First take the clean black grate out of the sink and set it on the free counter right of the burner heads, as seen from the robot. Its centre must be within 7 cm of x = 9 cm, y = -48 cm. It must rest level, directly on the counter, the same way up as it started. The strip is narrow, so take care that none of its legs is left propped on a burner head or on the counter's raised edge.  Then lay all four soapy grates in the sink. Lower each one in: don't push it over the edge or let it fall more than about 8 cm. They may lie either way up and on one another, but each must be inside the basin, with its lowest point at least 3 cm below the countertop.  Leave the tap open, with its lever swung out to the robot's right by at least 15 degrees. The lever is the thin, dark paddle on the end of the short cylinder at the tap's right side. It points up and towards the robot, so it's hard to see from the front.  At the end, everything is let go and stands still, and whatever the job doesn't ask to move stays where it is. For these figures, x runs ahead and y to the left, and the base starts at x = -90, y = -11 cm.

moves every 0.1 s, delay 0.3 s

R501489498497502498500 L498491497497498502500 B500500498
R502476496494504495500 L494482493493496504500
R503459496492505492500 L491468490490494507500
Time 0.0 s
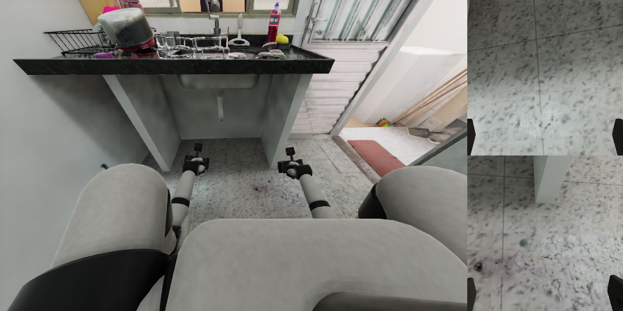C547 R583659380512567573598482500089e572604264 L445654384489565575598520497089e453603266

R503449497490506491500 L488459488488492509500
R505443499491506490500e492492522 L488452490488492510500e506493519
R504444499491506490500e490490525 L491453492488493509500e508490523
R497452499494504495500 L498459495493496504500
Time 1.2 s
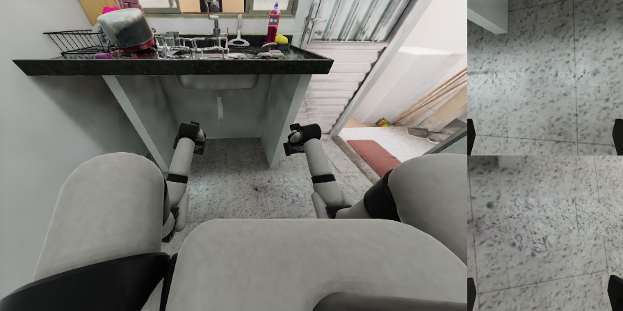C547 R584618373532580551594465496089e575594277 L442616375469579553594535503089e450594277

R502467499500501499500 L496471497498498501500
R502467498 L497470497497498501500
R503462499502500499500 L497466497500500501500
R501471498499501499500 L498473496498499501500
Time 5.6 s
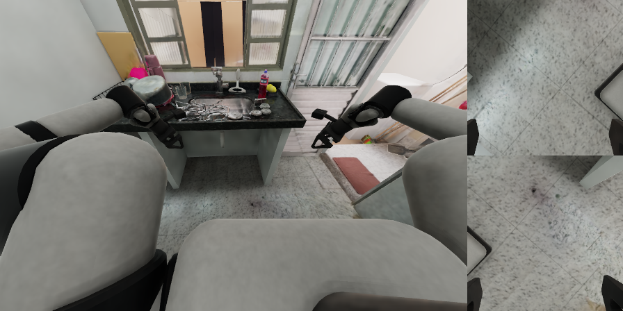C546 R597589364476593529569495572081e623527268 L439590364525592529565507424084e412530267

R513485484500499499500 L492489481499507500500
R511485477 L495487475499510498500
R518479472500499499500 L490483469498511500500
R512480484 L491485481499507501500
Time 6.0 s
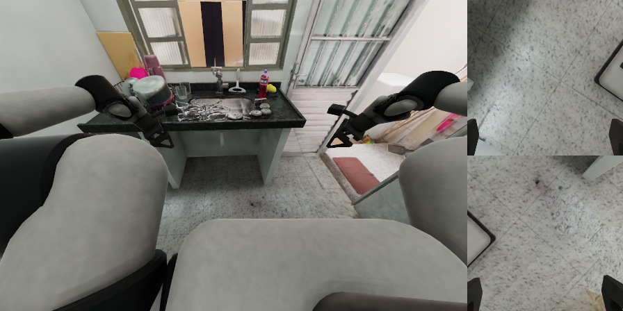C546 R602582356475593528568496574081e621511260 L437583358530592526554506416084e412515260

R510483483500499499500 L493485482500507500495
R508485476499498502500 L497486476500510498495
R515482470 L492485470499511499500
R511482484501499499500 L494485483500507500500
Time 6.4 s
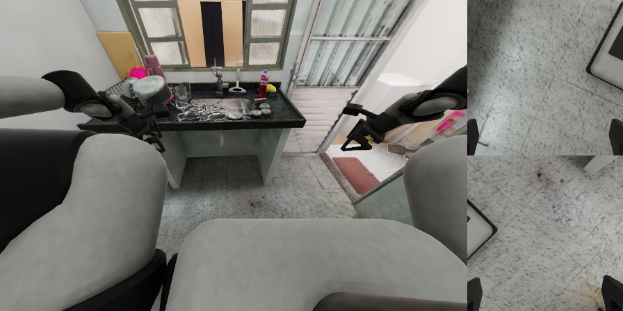C546 R608577347475593527567496574081e616497252 L435580348534592519541504409082e416502253

R509484483500498500500 L494487482500507501500
R508485477499497501500 L493486476500510500500
R516482471 L491484471499511500500
R510484485 L493487485500507501500
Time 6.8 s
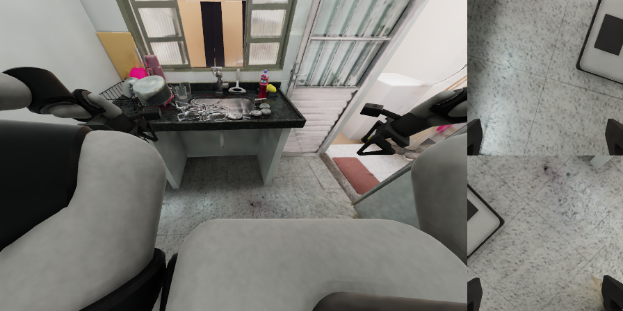C546 R613572337473593525566499575081e610489245 L434576338539591513529501404080e421494248

R506489490500499500500 L491488486501506501500
R503492492 L494488482500508499500
R505493491 L491488481500507500500
R507491493 L492489487501506501500
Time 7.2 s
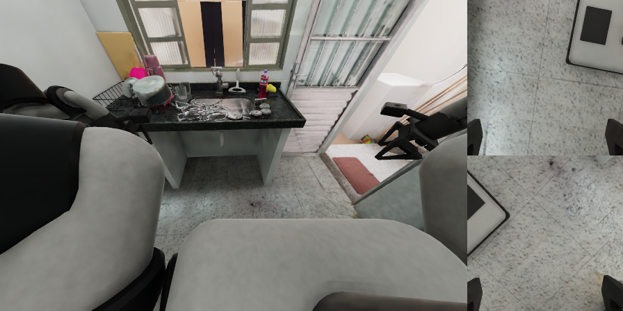C546 R617568329473593523565500576081e606484239 L433572329541591506515500401080e424489244

R505492495 L494491489500504501500
R503494498 L494492491500503500500
R502496500 L494493492501503500500
R501497501 L494494493500502501500
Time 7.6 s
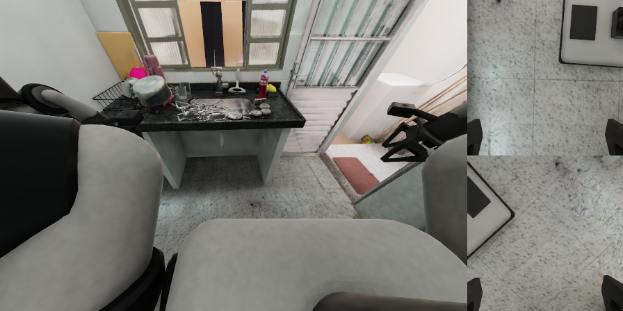C546 R619566325472593522565501576081e604483237 L432570322542591502506499400080e426487241

R501497501 L495493494500502501500
R501497501 L496493494501503501500
R501497501 L495494493501502500500
R500498501 L495495496
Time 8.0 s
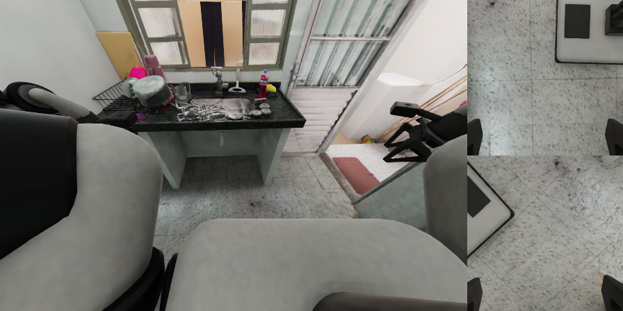C546 R619566325472593522565501576081e604483237 L431568319543590500502499400080e427486239

L495495499
L498496501
L498496501
L498496501
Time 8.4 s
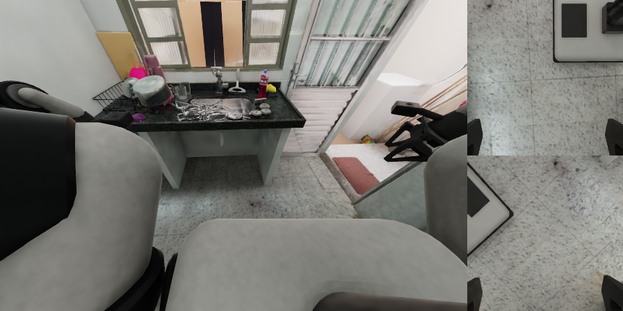C546 R619566325473593523565500576081e604483237 L430568317543590499500499400080e428486239

L498496501
L497496501
L498497500
hold
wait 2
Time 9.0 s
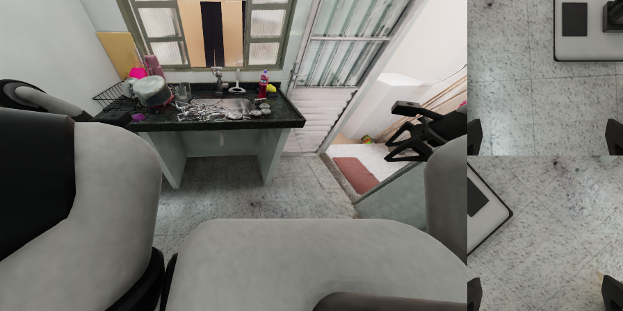C546 R619565325473593523565500576081e604483237 L430567317543590499500499400080e428486239

hold
B505500500
B510501501
B515501501
B518501500
B519501500
B519502501
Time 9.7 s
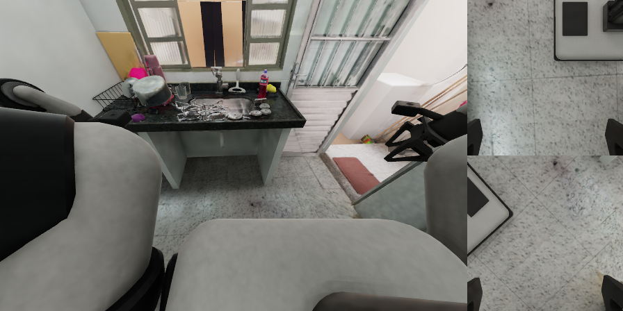C546 R619565326473593523565500576081e604483238 L430567318543590499500499400080e428486239

B519502501
B519502501
B519502501
B519502501
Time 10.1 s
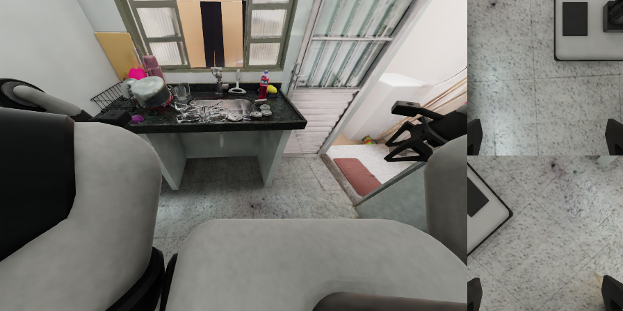C546 R614571321473593523565500576081e598488232 L424572314543590499499499400080e422491235

B519502501
B519502501
B519502501
B519502501
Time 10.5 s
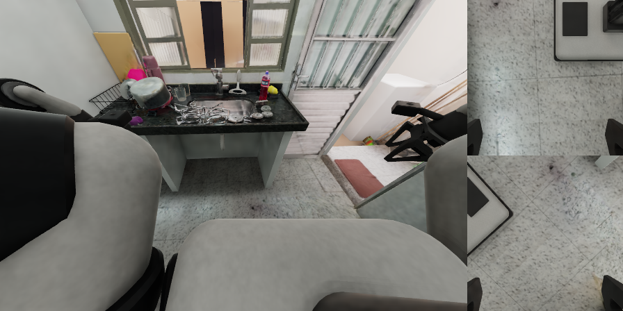C546 R617569324473593524567500574081e600486235 L428570321543590498497499400080e424489242

B519502500
B519502501
B519502501
B519502501
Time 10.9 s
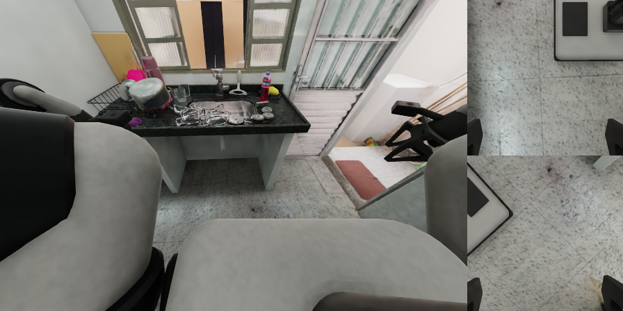C546 R616568322473593523565500576081e600486233 L427570315543590499499499400080e425488236

B519502501
B519502501
B519502501
B519502501
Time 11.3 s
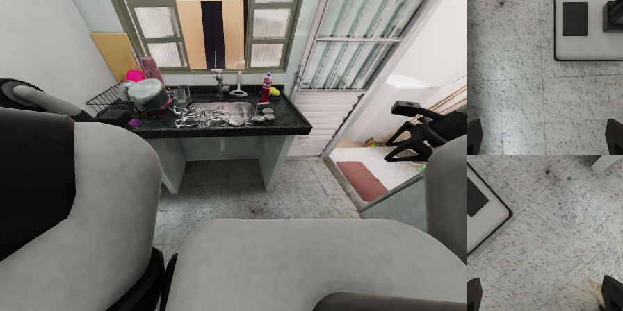C546 R615572326473593523565500576081e599489237 L425573319543590499499499400080e423492240

B519502501
B519502501
B519502501
B519502501
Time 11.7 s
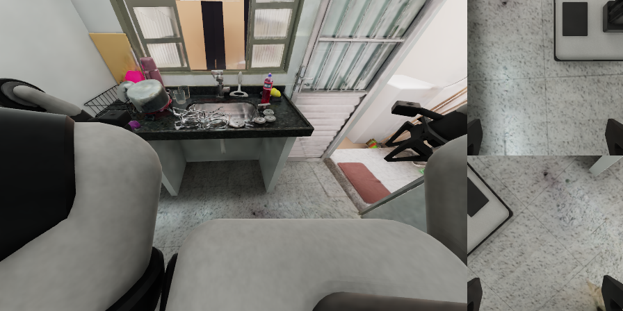C546 R616569321473593523566500576081e599487233 L426571315543590499499499400080e424489236

B519502501
B519502501
B519502501
B519502501
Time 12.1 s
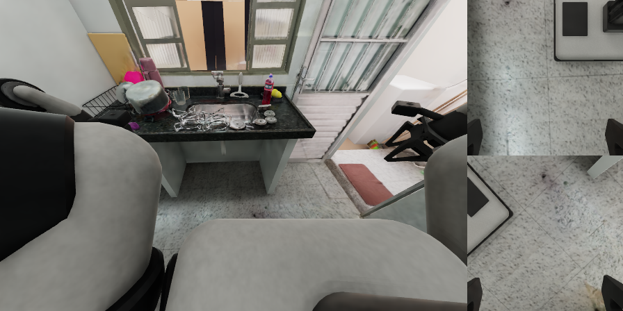C546 R617571321473593523565500576081e602488232 L427572313543590499500499400080e426491234

B519502500
B519502500
B519502501
B519502501
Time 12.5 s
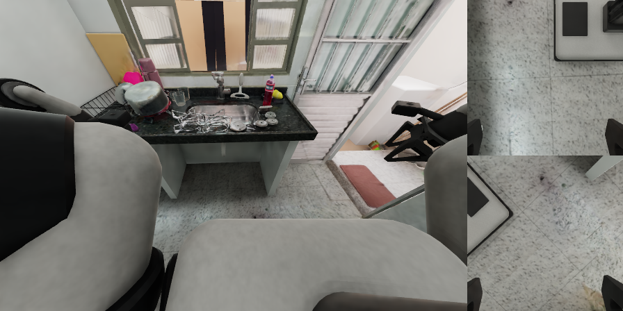C546 R620566322473593523566500575081e603484233 L430568317543590499499499400080e428486237

B519502501
B519502501
B519502501
B519502501
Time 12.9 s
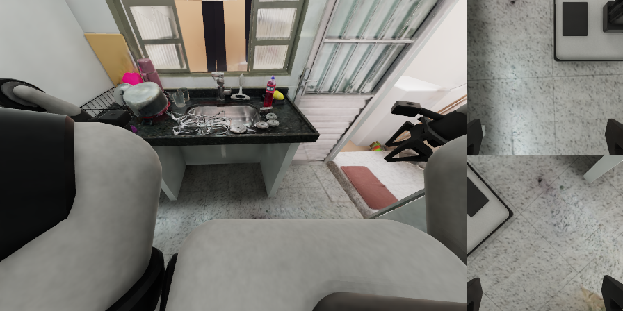C546 R616567321473593523565500576081e600485233 L426569315543590499499499400080e424487236

B519502501
B519502501
B519502501
B519502501
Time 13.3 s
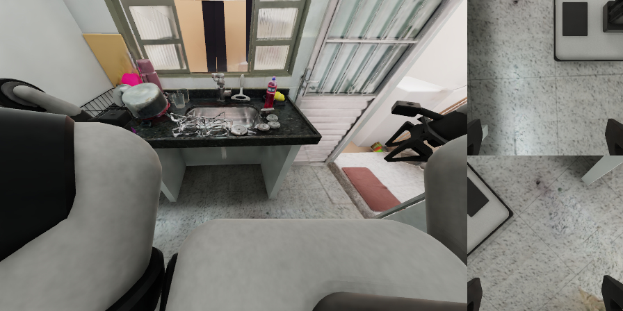C546 R616570326473593523565500576081e600488237 L427571319543590499499499400080e425490240

B519502500
B519502501
B519502501
B519502501
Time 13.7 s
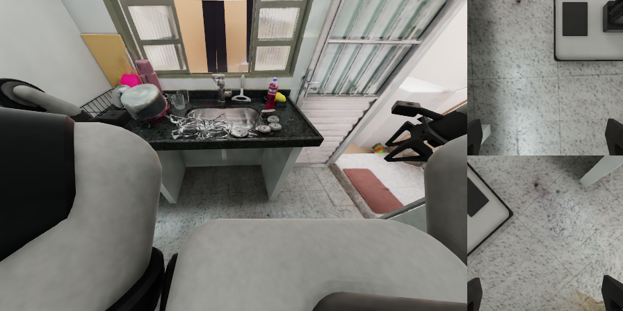C546 R617568322473593523566500576081e601486233 L428570315543590499499499400080e425489236

B519502501
B519502501
B519502501
B519502501
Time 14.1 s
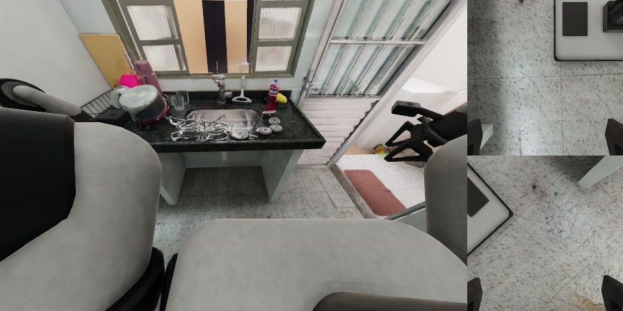C546 R617567319473593523565500576081e602484230 L427568311543590499500499400080e426487231

B519502501
B519502501
B519502500
B519503500
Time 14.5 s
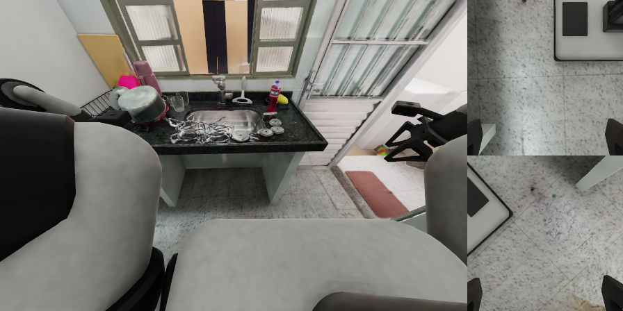C546 R616572320473593523566500575081e600489231 L427573314543590499499499400080e425492235

B519503501
B519502501
B519502501
B519502501
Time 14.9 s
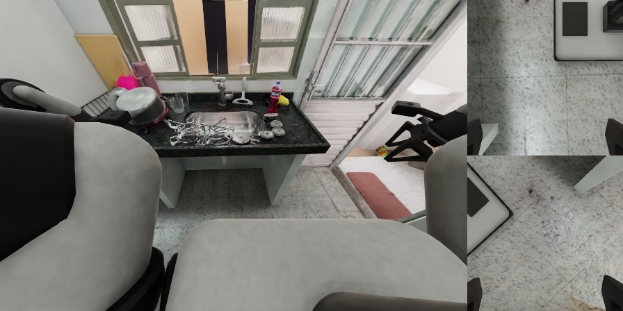C546 R620572319473593523566500575081e603489230 L430573314543590499498499400080e428492235

B519502501
B519502501
B519502501
B519502501
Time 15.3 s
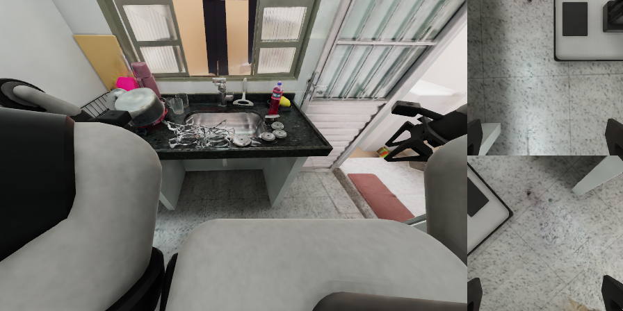C546 R617568322473593523565500576081e602486233 L428569315543590499499499400080e426488236

B518502501
B518502501
B518502501
B519502501
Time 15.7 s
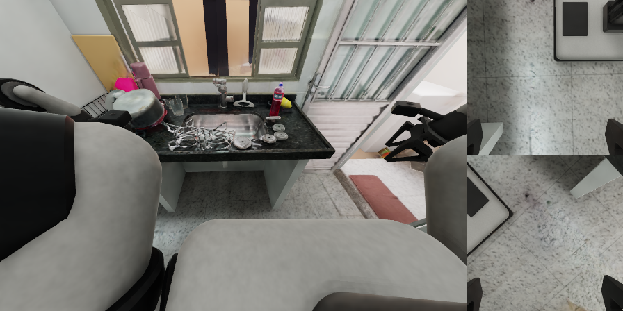C545 R616571321473593523565500576081e600488232 L426572314543590499499499400080e425491235

B519502501
B519502501
B519502500
B519502500
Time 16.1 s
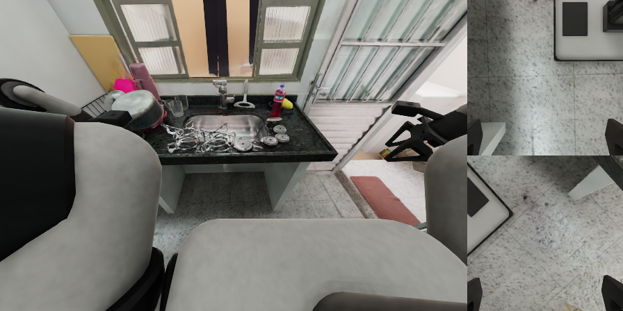C546 R617570322473593523564500577081e602488233 L428572313543590500501499400080e427490234

B519502501
B519502501
B519502501
B519502501
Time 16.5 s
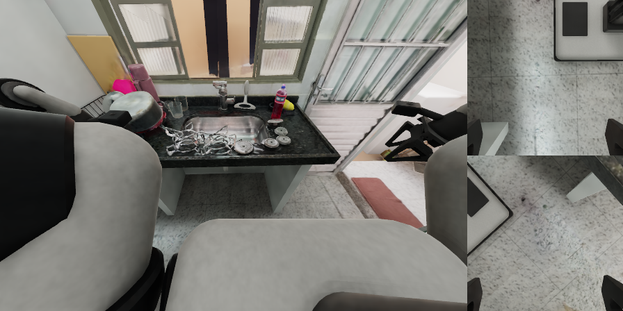C545 R615570318473593523566500575081e599487229 L425571313543590499498499400080e423490233

B519502501
B519502501
B519502501
B519502501
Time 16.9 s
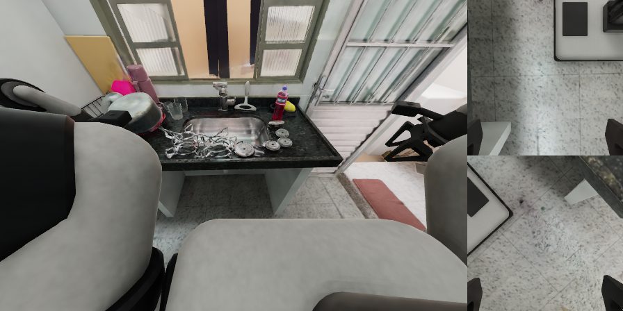C546 R616568323473593523565500576081e600486234 L427570316543590499499499400080e425489237

B519502501
B519502501
B519502501
B519502501
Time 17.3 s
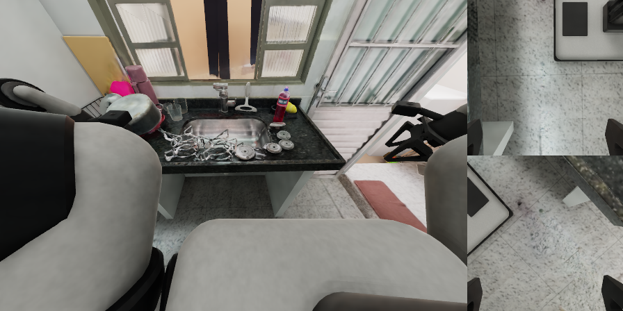C546 R617570323473593523565500576081e601487234 L427571316543590499499499400080e425490237

B519502501
B519502501
B519502500
B519502500
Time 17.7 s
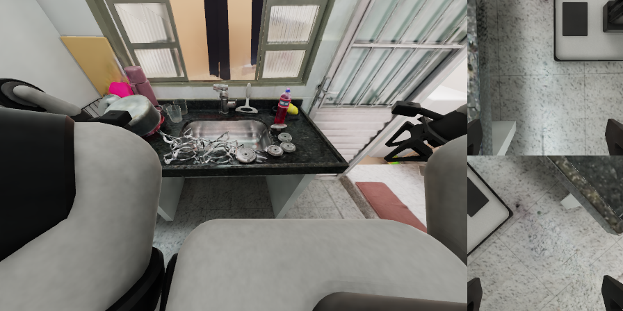C546 R617569323473593523565500576081e601487234 L427571315543590499500499400080e426489236

B519502501
B519502501
B519502501
B519502501
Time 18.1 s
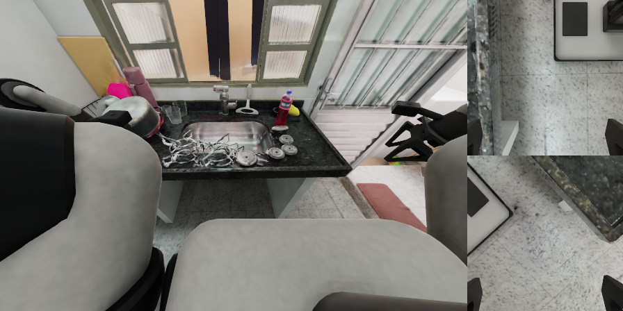C546 R614571321473593523565500576081e598488232 L424572313543590499500499400080e423491234

B519502501
B519502501
B519502501
B519502501
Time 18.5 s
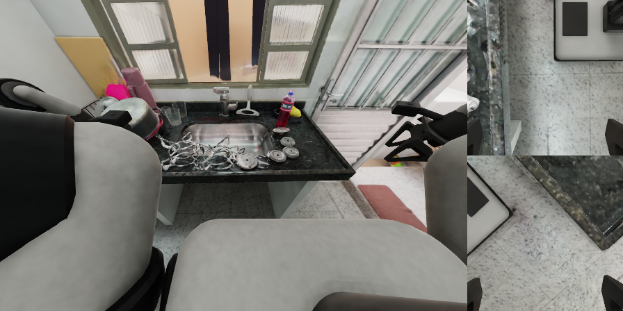C546 R616568321473593523565500576081e600486233 L426570314543590499499499400080e425489235

B519502501
B519502501
B519502501
B519502501
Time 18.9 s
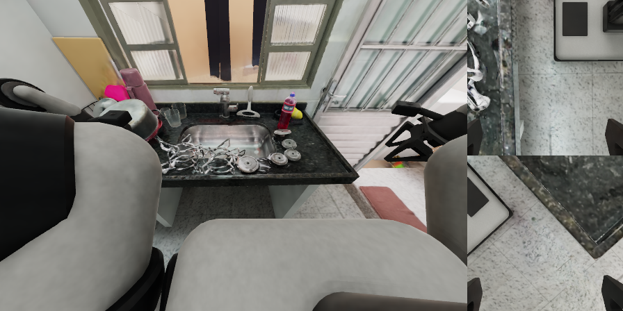C546 R616568321473593523565500576081e600486233 L426570314543590499499499400080e424488235

B519502501
B519502500
B519502500
B519502501
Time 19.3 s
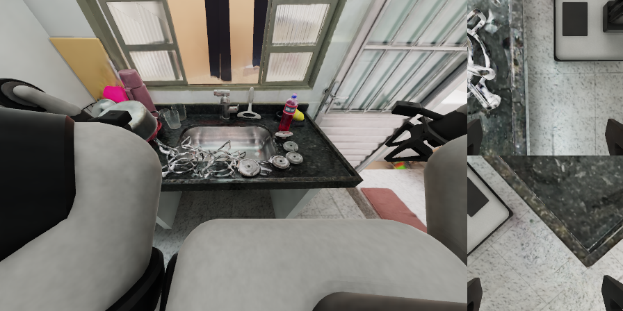C546 R613572322473593523565500576081e597489233 L424573315543590499499499400080e422492236

B519502501
B519502501
B519502501
B519502501
